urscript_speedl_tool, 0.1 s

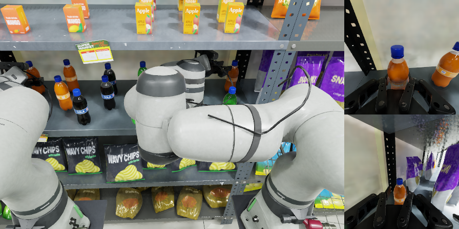R 253 534 987, 82 17 54, 55 0 -84, 50. L -630 619 981, 6 38 92, 100 0 -6, 55. Camera 690, 1 64 77, 100 -2 0

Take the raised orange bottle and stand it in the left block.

speedl(in_tool([0.000, 0.000, 0.000, 0.00, 0.00, 0.00]), a=5) # right
rq_move(109) # right
speedl(in_tool([0.022, 0.005, -0.002, 0.01, 0.04, -0.01]), a=5) # left
rq_move(189) # left
